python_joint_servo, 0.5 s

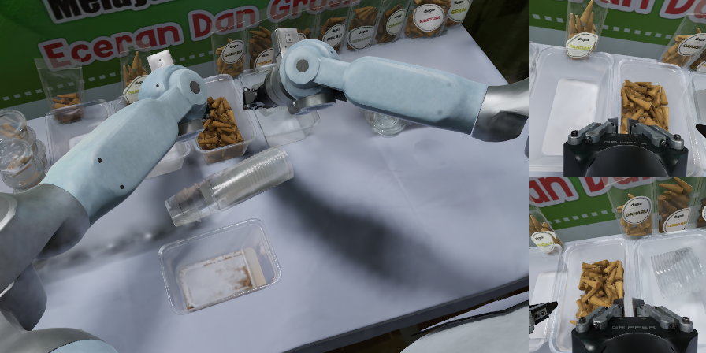R joints 0 74 -43 62 107 -26 46, 696 4 100, 53 20 -82, 1 -97 -23, 13. L joints -9 -61 58 -67 -116 25 -40, 696 131 101, 53 -11 -84, 1 -99 13, 14. Camera 66 188 872, 50 -18 -85, -32 -95 1
right.servo_j([-0.001, 1.298, -0.753, 1.089, 1.872, -0.457, 0.797])
right.gripper.move(0.013)
left.servo_j([-0.163, -1.058, 1.009, -1.174, -2.032, 0.429, -0.701])
left.gripper.move(0.014)

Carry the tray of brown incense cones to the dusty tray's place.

right.servo_j([0.009, 1.325, -0.770, 1.012, 1.856, -0.474, 0.729])
left.servo_j([-0.152, -1.091, 1.015, -1.118, -2.025, 0.414, -0.684])
left.gripper.move(0.013)
